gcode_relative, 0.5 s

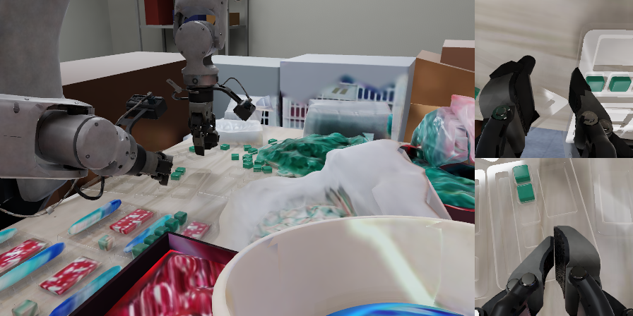R 276 51 59, 11 86 -50, 99 -12 2, 0. L 284 220 51, 0 0 -100, 11 -99 0, 26. Camera 627 -610 352, -28 90 -34, 96 30 -1

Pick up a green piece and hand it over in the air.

T1 G91 G1 X9.8 Y-6.9 Z22.6 A5.2 B-1.8 C0.7 S0.0
T2 G91 G1 X28.9 Y41.7 Z-1.3 A-0.1 B0.3 C2.9 S25.9
